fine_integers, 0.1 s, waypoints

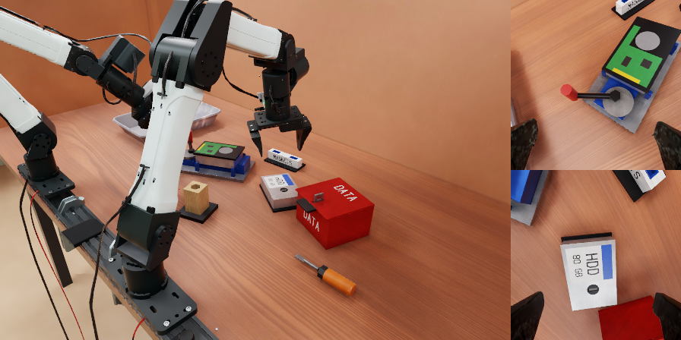R 419 -158 123, 15 3 -99, 82 -56 11, 91. L 301 146 144, 67 -25 -70, -48 -86 -16, 91. Camera -183 -695 521, 60 62 -50, 72 -70 0
41932,-15773,12280,27257,14416,2304,9069,30088,14593,14387,27354,-8120,11893,9100

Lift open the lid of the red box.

38445,-18661,13280,28369,9696,5217,912,33705,9703,14387,27767,-11723,8327,9100
